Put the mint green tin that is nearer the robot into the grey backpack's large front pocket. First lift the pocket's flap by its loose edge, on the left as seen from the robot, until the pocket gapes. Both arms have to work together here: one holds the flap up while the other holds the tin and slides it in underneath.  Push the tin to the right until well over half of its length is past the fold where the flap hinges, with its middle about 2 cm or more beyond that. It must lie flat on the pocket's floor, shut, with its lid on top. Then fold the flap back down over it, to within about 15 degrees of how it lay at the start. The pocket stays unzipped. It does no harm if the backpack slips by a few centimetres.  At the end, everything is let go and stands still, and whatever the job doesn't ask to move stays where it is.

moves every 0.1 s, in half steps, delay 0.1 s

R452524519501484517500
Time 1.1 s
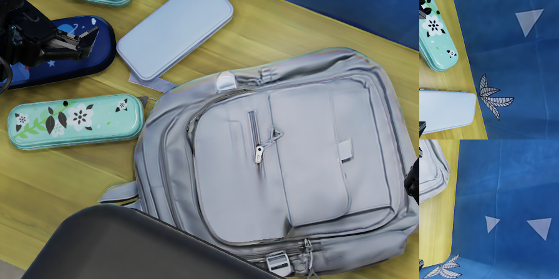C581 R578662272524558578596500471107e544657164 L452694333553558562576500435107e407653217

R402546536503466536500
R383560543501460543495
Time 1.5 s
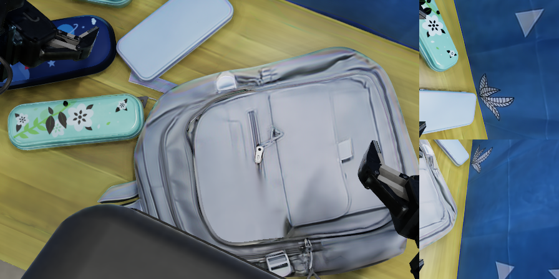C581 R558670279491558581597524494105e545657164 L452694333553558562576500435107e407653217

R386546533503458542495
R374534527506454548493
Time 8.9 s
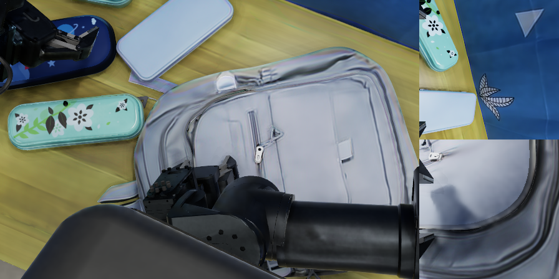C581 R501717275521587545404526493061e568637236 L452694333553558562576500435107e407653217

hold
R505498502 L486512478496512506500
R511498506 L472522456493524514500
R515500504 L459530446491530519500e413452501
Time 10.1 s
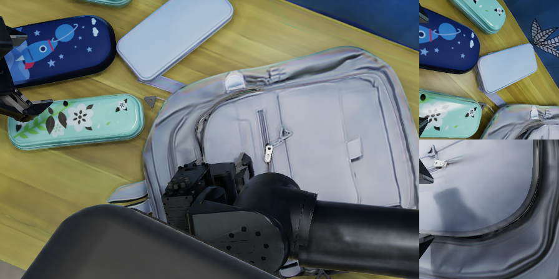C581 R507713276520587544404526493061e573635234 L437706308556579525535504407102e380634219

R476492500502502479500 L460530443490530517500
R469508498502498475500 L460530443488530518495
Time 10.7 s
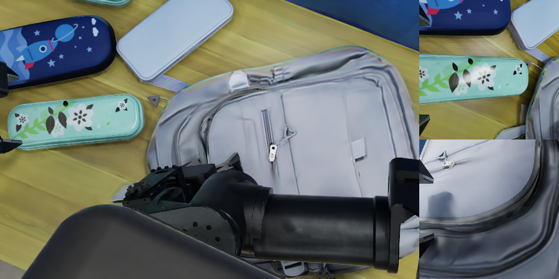C581 R506714276538580546411546494061e562638238 L427713295547588504510500400097e372624223

R519466505484510488500
R507454512482508493500
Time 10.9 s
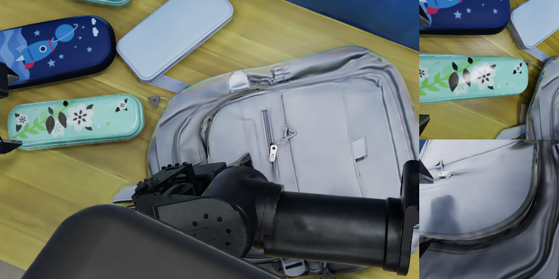C581 R510713276542581541413549493061e564637238 L427713295547588504509500400097e372624223

R513448519484508498500
R521446519485510505500
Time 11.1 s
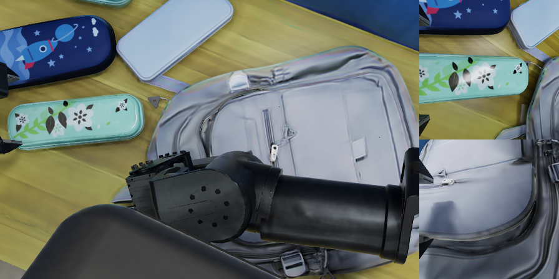C581 R511708276545583533414550492061e563635240 L427713295547588504509500400097e372624223

R528448518482510510500
R540452522480510513500e548432529
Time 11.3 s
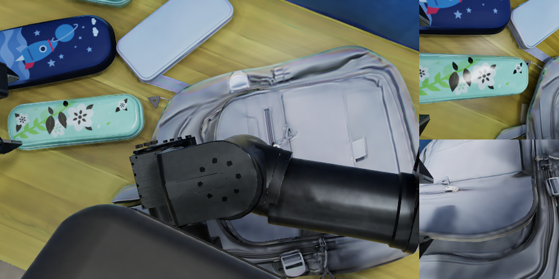C581 R512703277544586526412547492061e566632242 L427713295547588504509500400097e372624223

R547452523479508518500e555418530
R560452533482506519500
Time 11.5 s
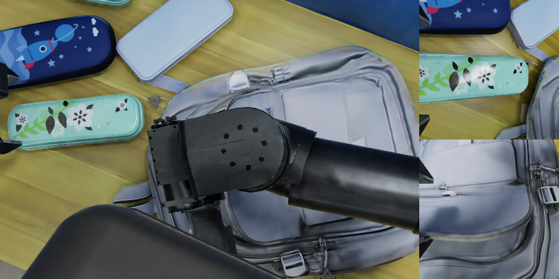C581 R515699277539591516409541490061e570626244 L427713295547588504509500400097e372624223

R563458529481506521500
R551472526485506520484
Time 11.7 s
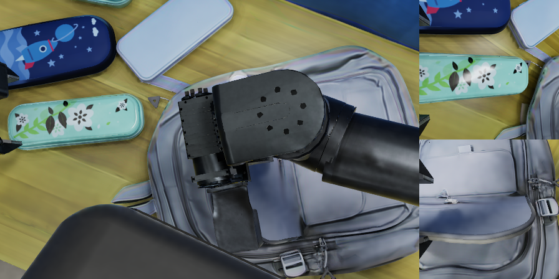C581 R520695279532594509406532488061e576620245 L427713295547588504509500400097e372624223

R539482520488504518484e532450503
R530488513488502516489e524454505
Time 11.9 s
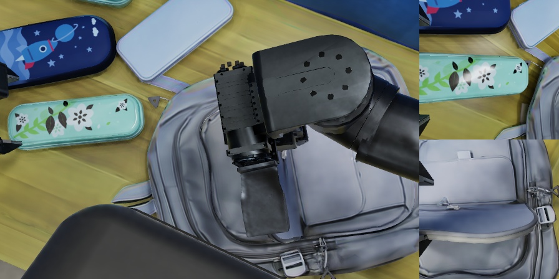C581 R524693281524597503404524488052e580615244 L427713295547588504509500400097e372624223

R538486516489502514500
R533490516488502516485
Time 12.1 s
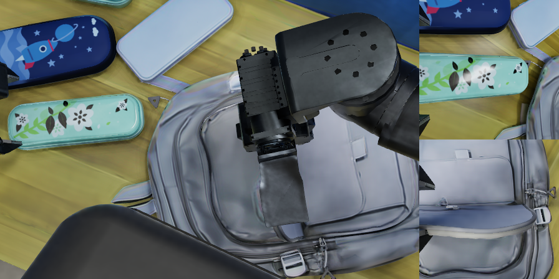C581 R527692281518598498402518487046e582611245 L427713295547588504509500400097e372624223

R532494514487502519485
R531496515487502521490
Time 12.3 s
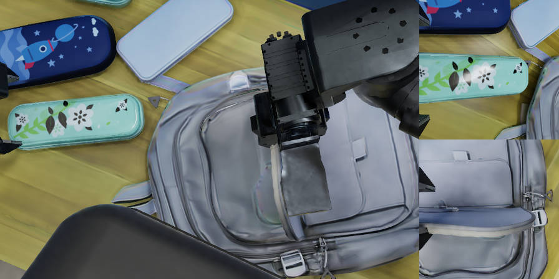C581 R530691282511599493401510486038e584610244 L427713295547588504509500400097e372624223

R532496514486502522500
R532500514484502524492
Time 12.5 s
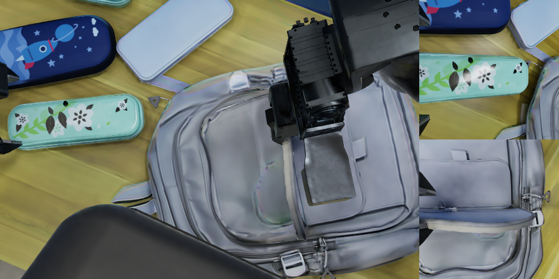C581 R532691283503599487401502486032e585609244 L427713295547588504509500400097e372624223

R532504514485500526492
R531506515485500526495
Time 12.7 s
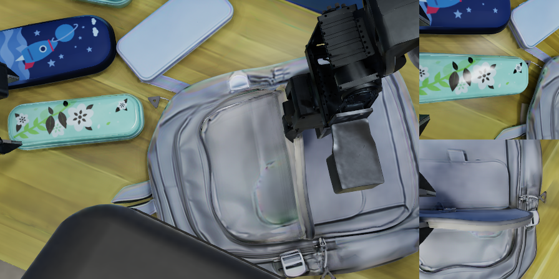C581 R536691284494598482401491486028e584608244 L427713295547588504509500400097e372624223

R527508512485500526500
R510504507491502515475
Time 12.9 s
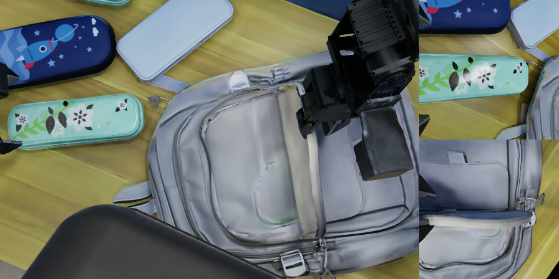C581 R539691285485596477403481486025e583609245 L427713295547588504509500400097e372624223

R490500502495502504475
R487500499498500501486e497488508
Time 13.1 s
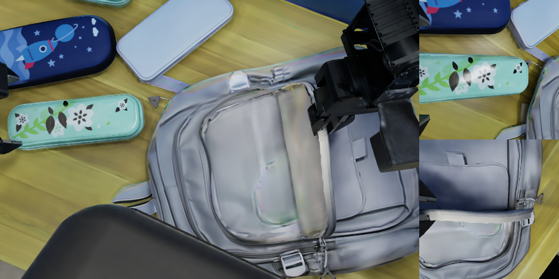C581 R539691286480594474404476488008e581610247 L427713295547588504509500400097e372624223

R496502500500498500494e500488504
R502486499501498497494
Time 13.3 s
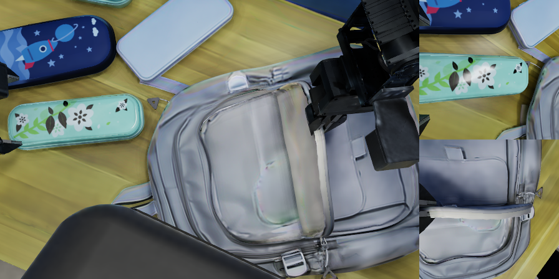C581 R538691286479594474404475488007e581609247 L427713295547588504509500400097e372624223

R502470499501498497494
R504462500
